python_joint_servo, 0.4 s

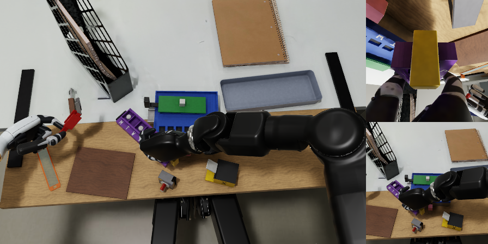R joints -90 -13 109 15 -79 -4 -15, 439 127 86, 48 51 -71, -75 67 -2, 50, tips 10 35 210, 15 98 204, -3 54 137, -25 64 135, -47 75 135. L joints -54 74 -81 17 -59 -11 -13, 459 339 117, 20 -97 -16, 85 25 -46, 8, tips 9 63 194, 17 125 183, 25 88 133, 47 95 126, 69 106 120. Camera 119 51 891, 42 0 -91, -1 -100 0
right.servo_j([-1.578, -0.231, 1.901, 0.268, -1.370, -0.078, -0.265])
right.gripper.move(0.050)
right.move_thumb(0.010, 0.035, 0.210)
right.move_index(0.015, 0.098, 0.204)
right.move_middle(-0.003, 0.054, 0.137)
right.move_ring(-0.025, 0.064, 0.135)
right.move_little(-0.047, 0.075, 0.135)
left.servo_j([-0.939, 1.284, -1.419, 0.295, -1.034, -0.192, -0.223])
left.gripper.move(0.008)
left.move_thumb(0.009, 0.063, 0.194)
left.move_index(0.017, 0.125, 0.183)
left.move_middle(0.025, 0.088, 0.133)
left.move_ring(0.047, 0.095, 0.126)
left.move_little(0.069, 0.106, 0.120)

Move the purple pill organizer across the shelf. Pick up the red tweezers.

right.servo_j([-1.579, -0.244, 1.890, 0.268, -1.362, -0.072, -0.270])
right.gripper.move(0.001)
right.move_thumb(0.010, 0.034, 0.210)
left.servo_j([-0.888, 1.288, -1.330, 0.287, -1.016, -0.158, -0.247])
left.gripper.move(0.000)
